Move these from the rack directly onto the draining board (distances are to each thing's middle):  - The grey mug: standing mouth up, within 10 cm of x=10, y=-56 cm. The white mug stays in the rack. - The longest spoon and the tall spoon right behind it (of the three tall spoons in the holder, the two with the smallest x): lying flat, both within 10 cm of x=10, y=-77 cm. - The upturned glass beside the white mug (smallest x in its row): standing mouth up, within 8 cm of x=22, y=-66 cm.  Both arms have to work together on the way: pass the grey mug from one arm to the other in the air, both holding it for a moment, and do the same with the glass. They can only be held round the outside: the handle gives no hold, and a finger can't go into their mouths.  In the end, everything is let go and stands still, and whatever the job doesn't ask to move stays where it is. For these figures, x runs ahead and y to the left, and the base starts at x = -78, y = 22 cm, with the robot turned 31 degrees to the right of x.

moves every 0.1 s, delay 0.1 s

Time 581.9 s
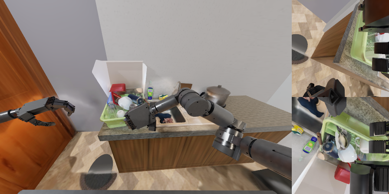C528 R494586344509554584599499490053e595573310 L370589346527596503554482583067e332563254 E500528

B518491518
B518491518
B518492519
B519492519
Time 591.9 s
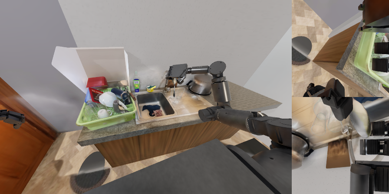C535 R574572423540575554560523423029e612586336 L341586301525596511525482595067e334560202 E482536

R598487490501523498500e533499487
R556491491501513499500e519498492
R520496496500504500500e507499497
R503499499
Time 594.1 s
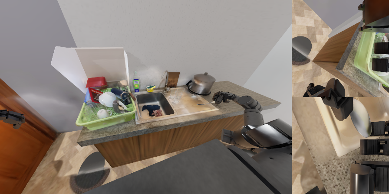C535 R676628409473596504436485424029e636608303 L341586301525596511525482595068e334560202 E482536

hold
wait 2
R500505501500499501500e501499500
R499516502500499504500e503498500
R499527502500499507500e504497500
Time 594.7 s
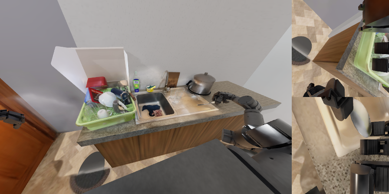C535 R676630410471596504437484424029e636608303 L341586301525596511525482595068e334560202 E482536

R502531500500500508500e504496500
R503527499501501508500e504497500
R503518499501501505500e503498500
R501506500501501503500e501499500
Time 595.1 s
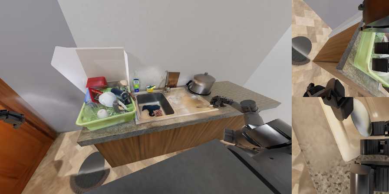C535 R677642410462593504439478424029e638607303 L341586301525596511525482595068e334560202 E482536

hold
hold
hold
hold
R500500500500500500530
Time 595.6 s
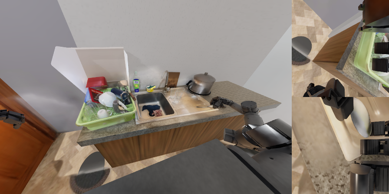C535 R677643410461592504439478424029e638607303 L341586301525596511525482595068e334560202 E482536

R500500500500500500529
R500500500500500500510
hold
hold
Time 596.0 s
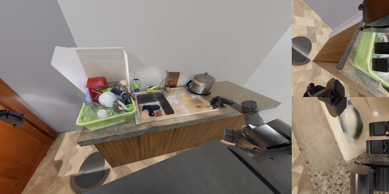C535 R677642410461592505439478424050e638606303 L341586301525596511525482595068e334560202 E482536

hold
hold
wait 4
R493495505500498499500e499499502
R472481516502491496500e498498507
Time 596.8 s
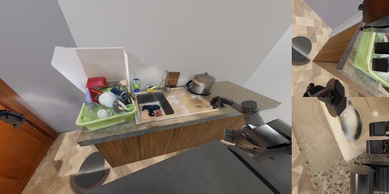C535 R677642410461592505439478424051e638606304 L341586301525596511525482595068e334560202 E482536

R445464529505481492500e495495513
R418446536508473489500e493491520
R396431533511467486500e491488524
R379421523514461482500e490485528
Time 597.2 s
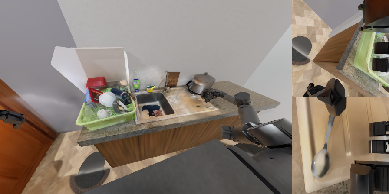C535 R649623422474597503465493407052e636603310 L341586301525596511525482595068e334560202 E482536

R368416506517458478500e488481530
R366416485521457475500e487478530
R372422464523456473500e487475529
R383432446525457472500e487472528
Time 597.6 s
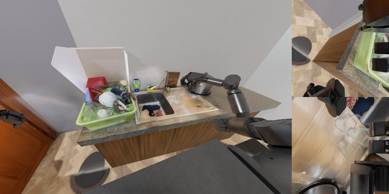C535 R592588421503597523531521407053e631595323 L341586301525596511525482595068e334560202 E482536

R400446434526460472500e487472524
R421459431526464474500e487472521
R440472434524468477500e489474518
R457482443520474481500e491477514
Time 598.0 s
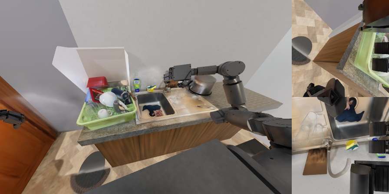C535 R552567394514576564585524453053e625583333 L341586301525596511525482595068e334560202 E482536

R473490458515482485500e493482510
R487495476509490491500e496489505
R495498491503496497500e499497502
hold
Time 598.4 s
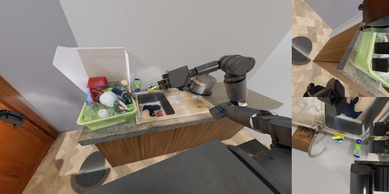C535 R542563378509560579597514478053e623576337 L341586301525596511525482595068e334560202 E482536

hold
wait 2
R494503501e496502501
R475511504498497501500e485505504
R451521504496493501500e471507508
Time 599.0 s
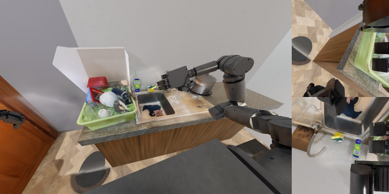C535 R539564379508560579597513480053e620577337 L341586301525596511525482595068e334560203 E482536

R430532500495490500500e458508510
R413540493495488499500e447508509
R404546484498487496500e439506506
R400546471502486495500e435504501
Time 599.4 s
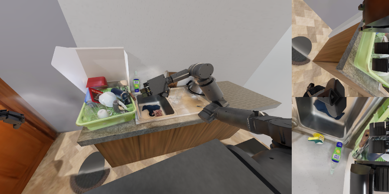C535 R506579377497565576599511494053e602580341 L341586301524596511525482595068e334560202 E482536

R405544462505486495500e436501496
R416537458508486495500e442498491
R430529459510487495500e450496489
R448520466509490497500e462496490
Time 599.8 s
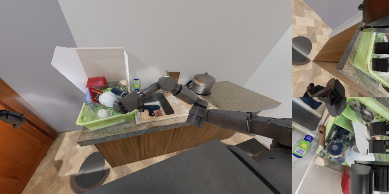C535 R468597362486558580599502516053e577580339 L341586301524596511525482595068e334560202 E482536

R471511479505495499500e479498493
R489502491e492499497
R498500499
hold
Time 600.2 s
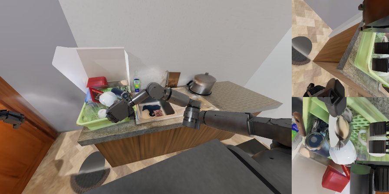C535 R457601354480553583597499523053e567579336 L341586301524596511525482595068e334560202 E482536

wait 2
R498502507e497498499
R495507521e492494498
R493510527e489492497
R495509520e490493497
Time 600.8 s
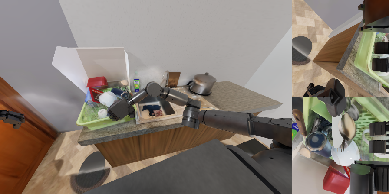C535 R456603361481552583597499523053e566578336 L341586301524596511525482595068e334560202 E482536

R497503507e495497498
hold
hold
hold
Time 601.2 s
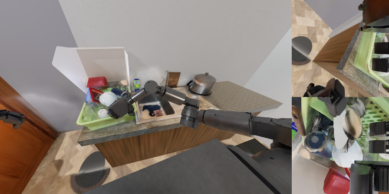C535 R454605364481553583597499523053e563577335 L341586301524596511525482595068e334560202 E482536

hold
R497501505e496497499
R493504512e488491496
R492504512e487490495
R496502505e493495497
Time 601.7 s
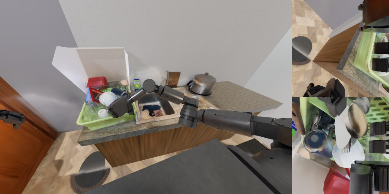C535 R453606368481552583597499523053e561575335 L341586301524596511525482595068e334560202 E482536

hold
hold
hold
hold
R500500500500500500477
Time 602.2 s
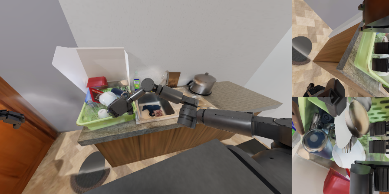C535 R452606368481552583597499523053e560574334 L341586301524596511525482595068e334560202 E482536

R500501500500500500477
R500500500500500500506
hold
hold
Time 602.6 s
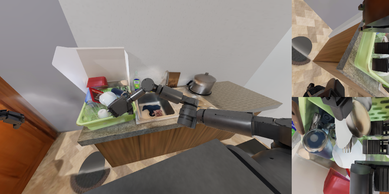C535 R452606368481552583597499523032e560574334 L341586301524596511525482595068e334560202 E482536

hold
R500497499
R500494498
R500493499500500500493
R501493499500499500493
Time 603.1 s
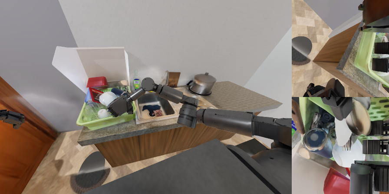C535 R452604368481553583597499522024e560573334 L341586301524596511525482595068e334560202 E482536

R501496499500500500508
hold
hold
hold
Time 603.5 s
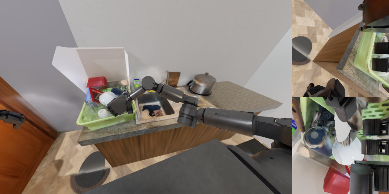C535 R452602367481553583597500523021e560573334 L341586301524596511525482595068e334560202 E482536

hold
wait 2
R500500500500500500532
R500500500500500500532
R500500500500500500513
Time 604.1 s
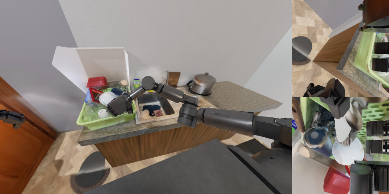C535 R452602367481553583597500523046e560573334 L341586301524596511525482595068e334560202 E482536

hold
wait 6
R500498497e501501501
R502493490e504503502
R504489482501500500500e508505503
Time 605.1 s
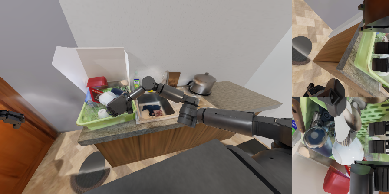C535 R452602365481553582597500523052e560573335 L341586301524596511525482595068e334560202 E482536

R505487474e510506504
R506488470e510506504
R506491473e508506503
R504495482e505504502
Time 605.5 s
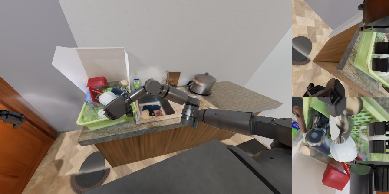C535 R454597354481553583597499523052e564575336 L341586301524596511525482595068e334560202 E482536

R502498494e502501501
hold
hold
hold
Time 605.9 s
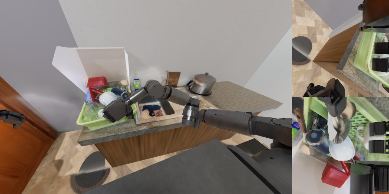C535 R455596351481553583597499523053e565577336 L341586301524596511525482595068e334560202 E482536

hold
R499502500e499504499
R497507500501501502500e498514495
R495512501503503504500e499526491
R493513500505504506500e498534486
R494511501505506508500e498540481
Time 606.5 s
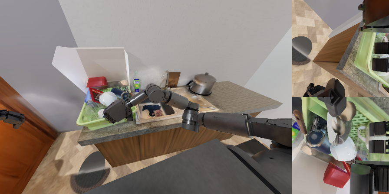C535 R454599352482549585598502520053e565584333 L341586301524596511525482595068e334560202 E482536

R497510502504507509500e499541477
R500506503504508509500e499538475
R502503503503508508500e499532476
R503501504503507506500e500524480
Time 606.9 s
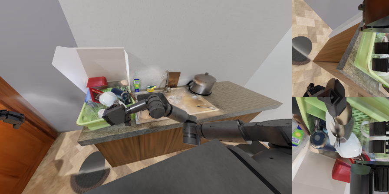C535 R453603352485541590599514510053e565600325 L341586301524596511525482595068e334560202 E482536

R504501503501505504500e500514487
Re500506495
hold
hold
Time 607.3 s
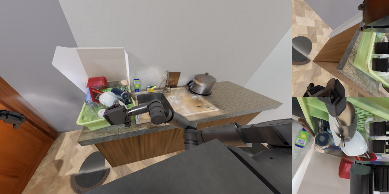C535 R454603353488539591598519504053e565606319 L341586301524596511525482595068e334560202 E482536

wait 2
R500501501e500501499
R500503504502503502500e499507493
R501505507503506504500e499515484
R503506509504508505500e498519478
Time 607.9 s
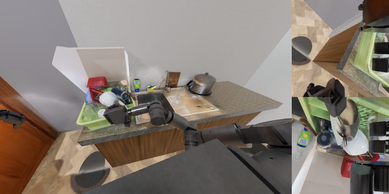C535 R454603355491537593598521501053e565608317 L341586301524596511525482595068e334560202 E482536

R505507508504510506500e499521473
R508507508504510506500e499521470
R510506508505510505500e499519470
R510504505505509504500e499515473
